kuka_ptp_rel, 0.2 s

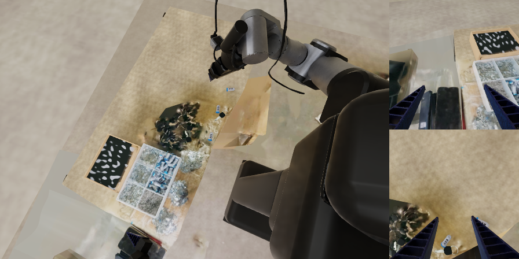R joints -18 -51 -7 -126 -48 109 -24, 353 -365 108, 35 -13 -93, -62 -77 -12, 59. L joints -3 24 28 -137 40 85 93, 412 326 159, 80 -11 -59, -13 -99 1, 103. Camera 272 68 761, 12 -27 -96, -93 -38 -1

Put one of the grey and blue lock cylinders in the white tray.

R: PTP_REL {A1 1.37, A2 -7.36, A3 7.28, A4 -1.42, A5 -2.73, A6 -0.46, A7 18.05}
R: GRIP(57.5)
L: PTP_REL {A1 0.00, A2 0.00, A3 0.00, A4 0.00, A5 0.06, A6 0.03, A7 0.01}
